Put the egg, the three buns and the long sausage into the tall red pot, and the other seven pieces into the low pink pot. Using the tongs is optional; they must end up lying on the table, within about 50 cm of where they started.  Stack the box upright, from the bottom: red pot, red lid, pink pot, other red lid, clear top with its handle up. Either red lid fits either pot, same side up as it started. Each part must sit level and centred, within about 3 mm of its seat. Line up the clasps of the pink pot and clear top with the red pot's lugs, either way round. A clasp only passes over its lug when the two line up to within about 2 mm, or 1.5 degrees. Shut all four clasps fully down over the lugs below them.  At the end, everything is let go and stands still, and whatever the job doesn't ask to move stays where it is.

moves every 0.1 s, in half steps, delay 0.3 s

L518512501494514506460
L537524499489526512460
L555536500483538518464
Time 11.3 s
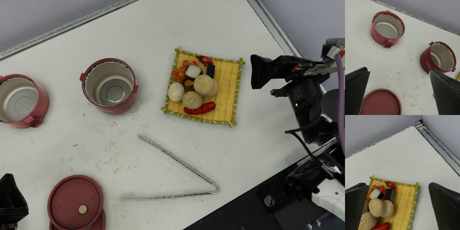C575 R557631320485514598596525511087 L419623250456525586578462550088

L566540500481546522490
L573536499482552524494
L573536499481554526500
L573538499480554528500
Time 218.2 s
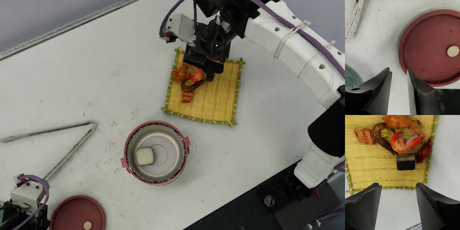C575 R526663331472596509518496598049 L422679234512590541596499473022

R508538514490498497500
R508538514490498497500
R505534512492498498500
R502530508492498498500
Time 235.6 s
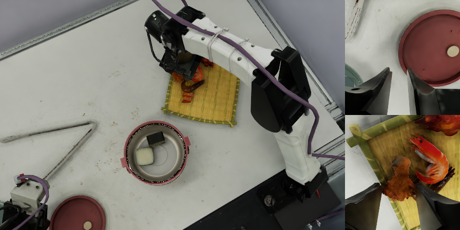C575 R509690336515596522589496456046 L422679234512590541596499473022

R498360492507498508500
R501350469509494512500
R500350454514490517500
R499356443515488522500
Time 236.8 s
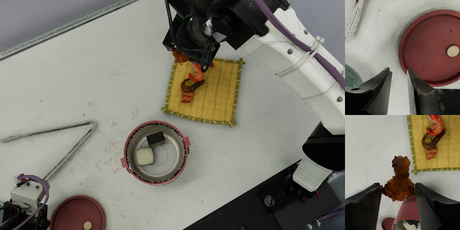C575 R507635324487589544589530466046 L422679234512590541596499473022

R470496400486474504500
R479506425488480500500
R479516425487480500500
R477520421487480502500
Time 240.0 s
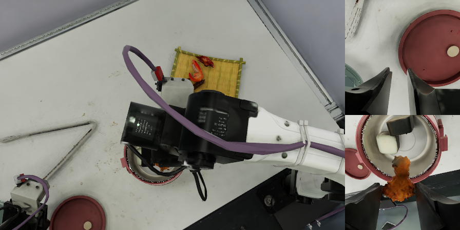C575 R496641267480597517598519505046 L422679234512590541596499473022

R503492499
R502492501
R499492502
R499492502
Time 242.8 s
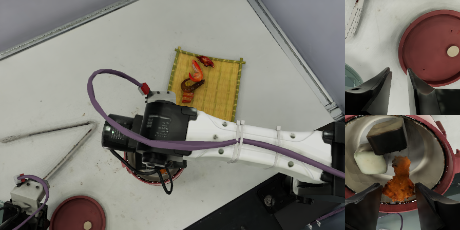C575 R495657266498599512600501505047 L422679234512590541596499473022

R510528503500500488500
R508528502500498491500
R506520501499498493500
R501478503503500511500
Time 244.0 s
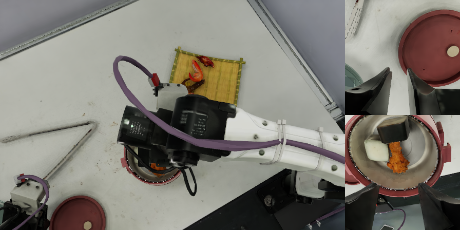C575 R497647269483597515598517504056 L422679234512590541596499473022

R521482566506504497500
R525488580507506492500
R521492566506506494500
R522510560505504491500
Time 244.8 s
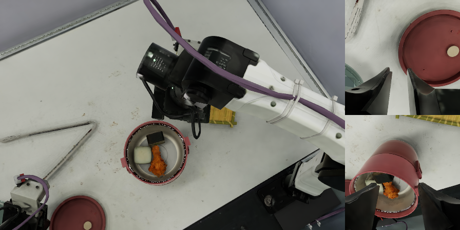C575 R504645290488597521599513495056 L422679234512590541596499473022

R514542558507504492494
R517550569506506494490
R513540560506504497494
R512540561506506497500
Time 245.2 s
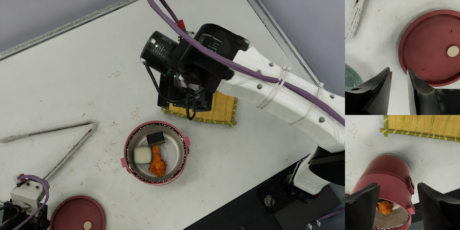C575 R508652299496598521599506491053 L422679234512590541596499473022

R507536558508504498500
R510536558508504498500
R511536556506504497500
R507528545506504497500
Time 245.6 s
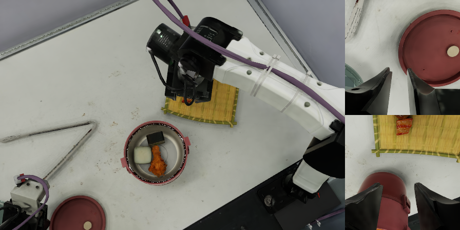C575 R511660307501598522599501488045 L422679234512590541596499473022

R504518539507502499500
R502514530507502499500
R504512527
R505512528
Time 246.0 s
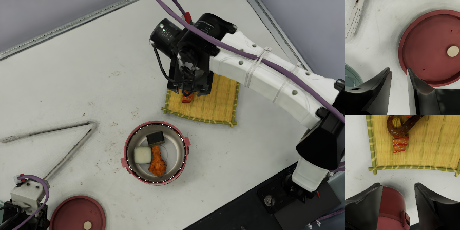C575 R513666313505597523599498485045 L422679234512590541596499473022

R504512525
R504512525503502499500
R504510523
R503508520
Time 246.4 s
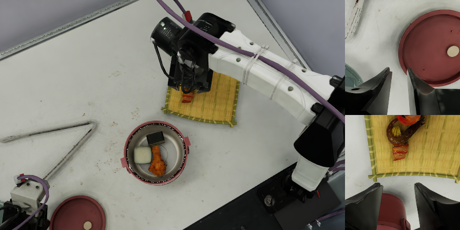C575 R513668316506597524599498485045 L422679234512590541596499473022

R500502516
R500498513
R499496511
R499496511
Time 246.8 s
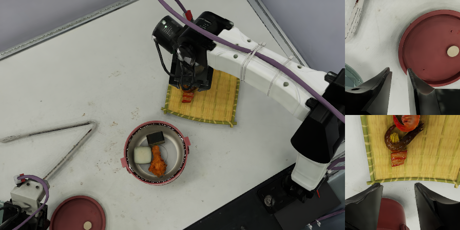C575 R514670318507597523599497484045 L422679234512590541596499473022

R500496509
R500496509
R500496509
R501498507
R500498504
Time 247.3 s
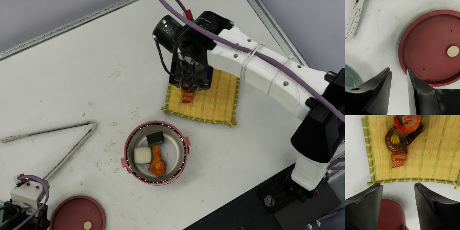C575 R514670319507597524599497484045 L422679234512590541596499473022

hold
hold
hold
hold
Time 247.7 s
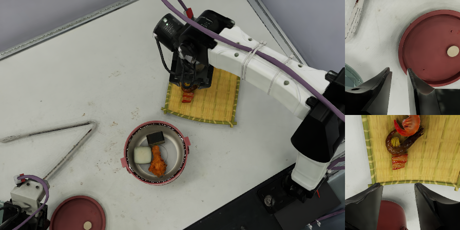C575 R514670320506597525599498484045 L422679234512590541596499473022

R497522496501496498500
R497544494501490498500
R496568491501484498500
R494578490502480501500
R487572495503482504500
R480566498505484507500
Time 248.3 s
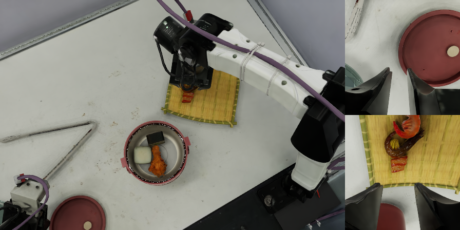C575 R515674319507597525599496485045 L422679234512590541596499473022

R476556503505490507500
R478556502503492506500
R480540498502494505500
R483524498500496504500
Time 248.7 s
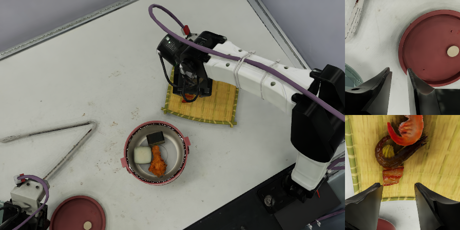C575 R517685318507597525600495492045 L422679234512590541596499473022

R487510495
R487506495
R490506493
R491506491
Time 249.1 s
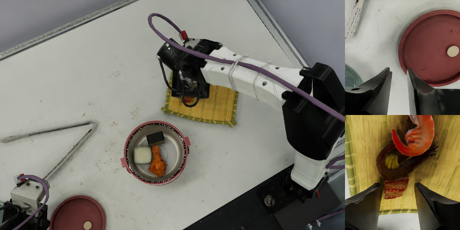C575 R515691319505596526600496493045 L422679234512590541596499473022

R494504490
R494504490
R498504492497498501494
R498502495497500501494
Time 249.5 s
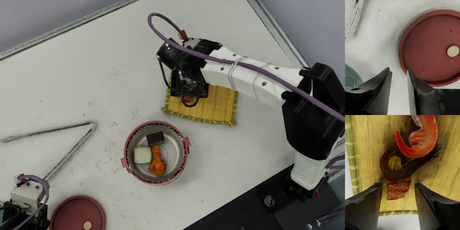C575 R515691319504596527600497494045 L422679234512590541596499473022

R500502496497500501488
R502502496498500499488
R502502496498500499488
R502502496498500499488
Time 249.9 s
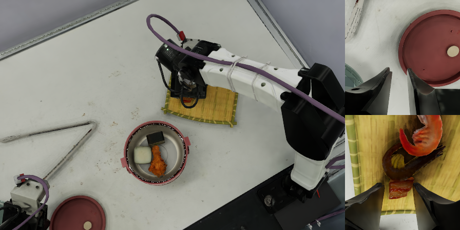C575 R514691319503596527600498495039 L422679234512590541596499473022

R502502496500500500494
R504500497500500500494
R504470497501500498494
R504438500499500497504
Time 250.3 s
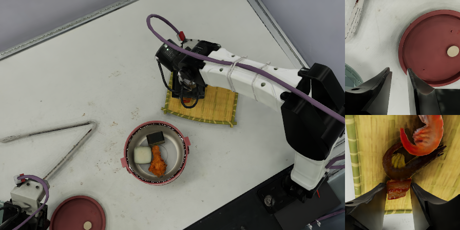C575 R514691319503596526600498495032 L422679234512590541596499473022

R504392497500496500500
R499350497505494503500
R490322493511484508500
R497354489511486508500
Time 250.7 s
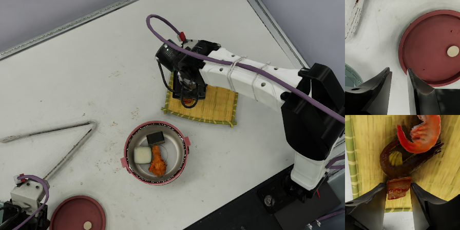C575 R515690318505597525600496495032 L422679234512590541596499473022

R500348479513480509500
R503348474513476509500
R497330471515472510500
R498358478515478510500
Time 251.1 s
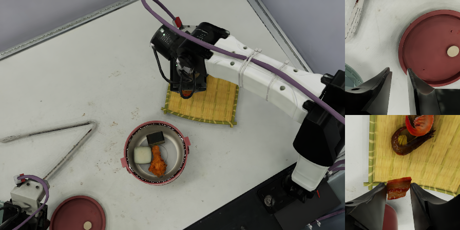C575 R512672317502596527600498501032 L422679234512590541596499473022

R500356470517474511500
R507360463516468509500
R500370454515460506500
R494380449517452507500
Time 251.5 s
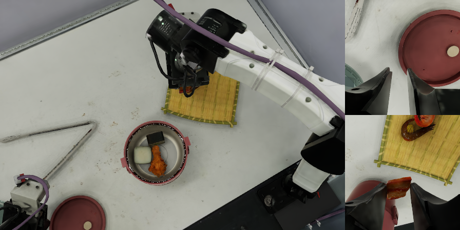C575 R510655314495595531599501513032 L422679234512590541596499473022

R498418442515448501500
R500444441513446498500
R498454444512446500500
R495460447513446500500
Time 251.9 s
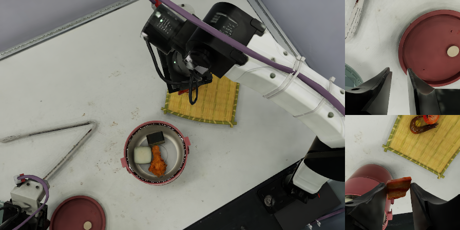C575 R508642307487593534595501532032 L422679234512590541596499473022

R495466447512446500500
R492468448513446500500
R487466449511446501500
R486466451511446501500
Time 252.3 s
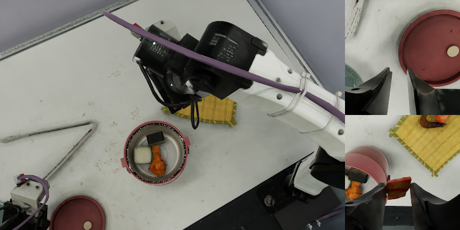C575 R506639298483593532582496556032 L422679234512590541596499473022

R485468453509446500500
R486468451507446499500
R487478452506446497500
R486486451505448496500
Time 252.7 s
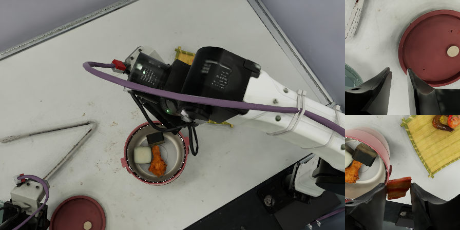C575 R504640289479594528564491577032 L422679234512590541596499473022

R484494457503452495500
R485502465504458493500
R488506473502464492500
R491504484503474495500
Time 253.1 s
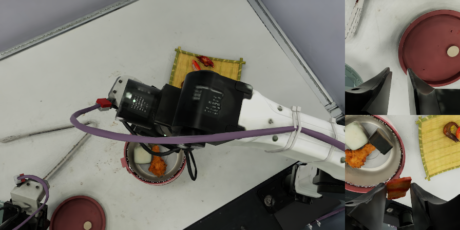C575 R502640280477595523541488591032 L422679234512590541596499473022

R493502487500480496500
R494500490501484498500
R495502488501484498500
R493504487501484498500
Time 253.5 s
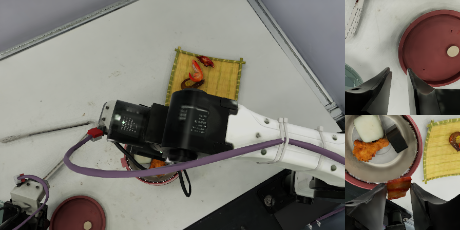C575 R500642275478596519524486596032 L422679234512590541596499473022

R493504487499486497500
R492506489499486497500
R493502492500490500500
R496496495499494502500
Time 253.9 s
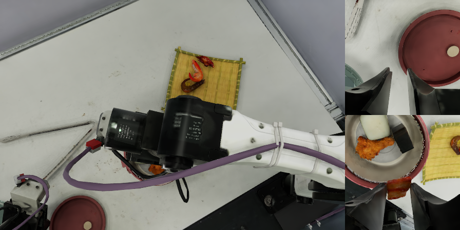C575 R500644273479596518516485598032 L422679234512590541596499473022

R496492498
R497492501
R497492501
R496490503
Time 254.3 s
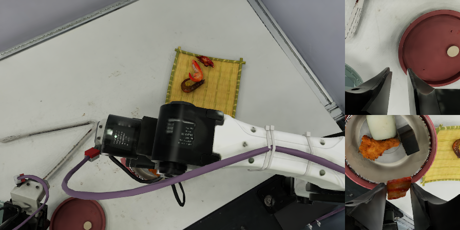C575 R500645272481597516511486598032 L422679234512590541596499473022

R496492503
R496492503
R496492503
R496492503
R496492503
R497492501
R497492501
R497492501
R497492501
R497492501
R497492501
R497494501
R500496500
hold
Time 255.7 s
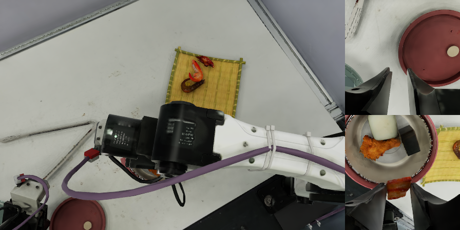C575 R499645272480597516510486599032 L422679234512590541596499473022

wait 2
R502522501496500491500
R504544502487500482500
R505570503481502472500
R507594504475502462500
R510606503475502459500
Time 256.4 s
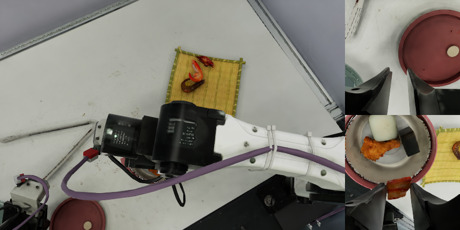C575 R499645272479597515510487599032 L422679234512590541596499473022

R514600499477500463500
R515580497483500473500
R517570493488500480500
R516558495491500484500
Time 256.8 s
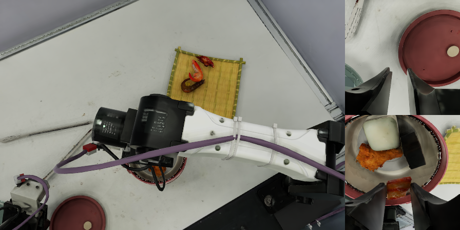C575 R498655273491599507510494599032 L422679234512590541596499473022

R514550496492500485500
R510536499495500488514
R512534500496500486509
R514534499496500486507
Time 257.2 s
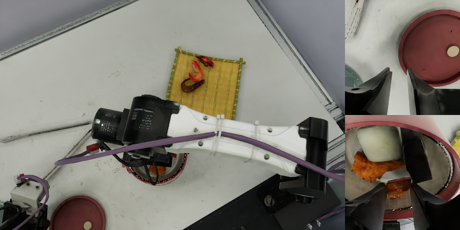C575 R499661272496600503510498599032 L422679234512590541596499473022

R516532500496500486500
R514530499496500486500
R509522500497500489500
R507512499498500495500
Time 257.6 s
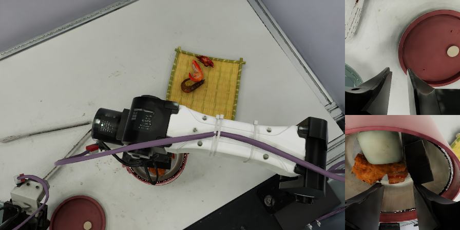C575 R499662272496600502510498599042 L422679234512590541596499473022

R505470498501500507500
R503432499503500520500
R499386502503502536500
R498342504505504549500
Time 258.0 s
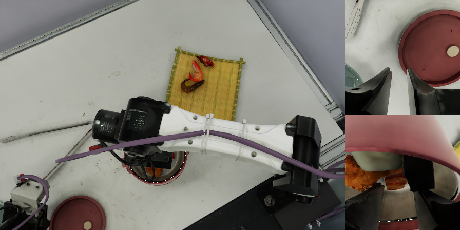C575 R500666273502600501510499600042 L422679234512590541596499473022

R498356504506504544500
R507382524508518536500
R521426541506530522500
R527458563503546511500
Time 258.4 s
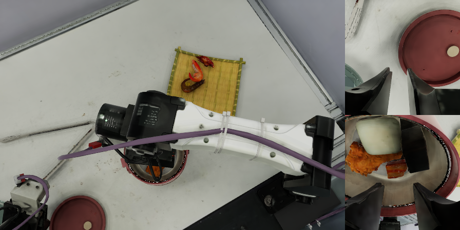C575 R499656273491600501511500599042 L422679234512590541596499473022

R527466572504554509500
R528468574506558510500
R526468573509558509500
R526470573509560509515
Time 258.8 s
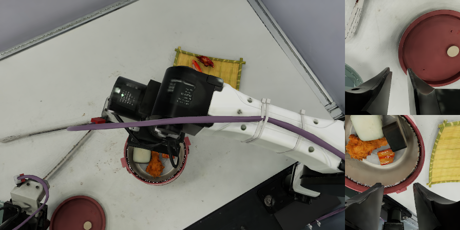C575 R501648280482598504524500597042 L422679234512590541596499473022

R527472576511560508515
R524482577511560508512
R522490580511560508500
R520506581511560508500
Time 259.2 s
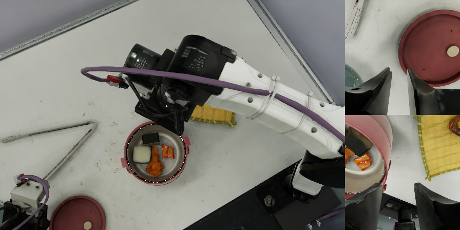C575 R506648291484598509549500587050 L422679234512590541596499473022

R519520583512560507500
R519534583511560506500
R516538584511560506500
R513540589511562506500
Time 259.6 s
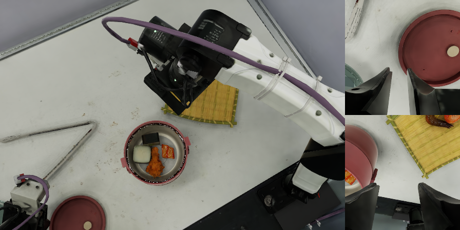C575 R510649302487598515571499570056 L422679234512590541596499473022

R512544591511562504500
R514546592511562504500
R514544587512560502500
R509528567512546502500
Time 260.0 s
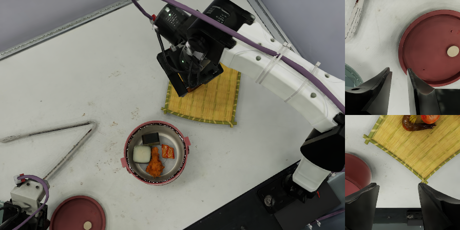C575 R515656313491598518588499548056 L422679234512590541596499473022

R508522561512542502500
R507518554511538501500
R510518553511536501500
R510518549509532500500
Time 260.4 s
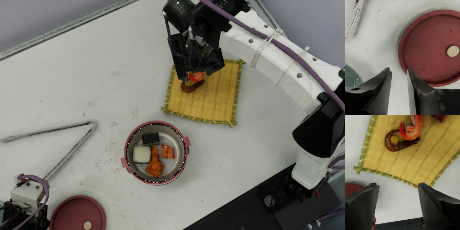C575 R518663324497598521597498524056 L422679234512590541596499473022

R506510547511528501500
R503504540511524501500
R501502537511522501500
R501500535512520500500
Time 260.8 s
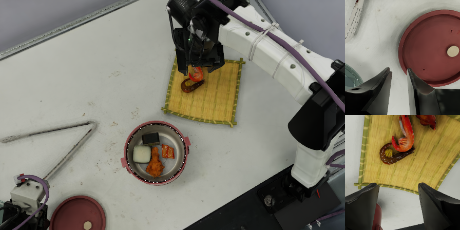C575 R519667329500598521599498510056 L422679234512590541596499473022

R502496538513518500500
R502494538513518500500
R501494539513518500500
R500492534512514502500
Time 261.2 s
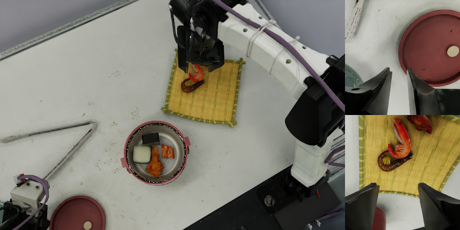C575 R520670331502598520600497502056 L422679234512590541596499473022

R497488530512512502500
R495482527512508502500
R495480522512506502500
R495480522513506500500
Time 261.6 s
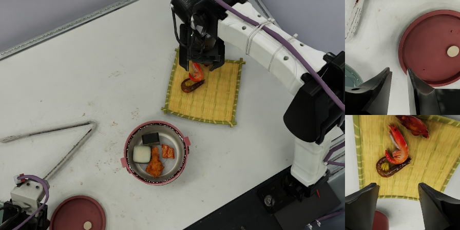C575 R521672333504598520600497497056 L422679234512590541596499473022

R495480522513506500500
R496482520511506501500
R496486516508504502500
R498492508
